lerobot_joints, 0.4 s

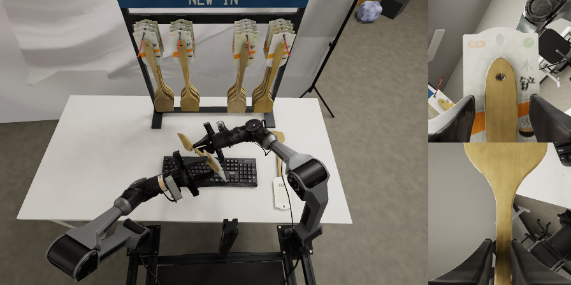R joints 20 109 -79 80 64 16, 285 84 250, -15 93 -34, -52 -37 -77, 15. L joints -27 60 -22 52 -67 10, 158 43 357, 25 -93 26, -53 -35 -77, 50. Camera -146 24 1016, 51 0 -86, 0 -100 0
{"right_j1.pos": 19.7, "right_j2.pos": 109.4, "right_j3.pos": -78.9, "right_j4.pos": 79.5, "right_j5.pos": 63.9, "right_j6.pos": 16.3, "right_grip.pos": 15, "left_j1.pos": -27.3, "left_j2.pos": 59.8, "left_j3.pos": -21.6, "left_j4.pos": 52.3, "left_j5.pos": -67.1, "left_j6.pos": 10.1, "left_grip.pos": 50}

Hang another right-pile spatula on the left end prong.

{"right_j1.pos": 19.7, "right_j2.pos": 109.4, "right_j3.pos": -78.9, "right_j4.pos": 79.5, "right_j5.pos": 63.9, "right_j6.pos": 16.3, "right_grip.pos": 0, "left_j1.pos": -28.9, "left_j2.pos": 61.2, "left_j3.pos": -22.8, "left_j4.pos": 50.9, "left_j5.pos": -66.9, "left_j6.pos": 11.7, "left_grip.pos": 50}
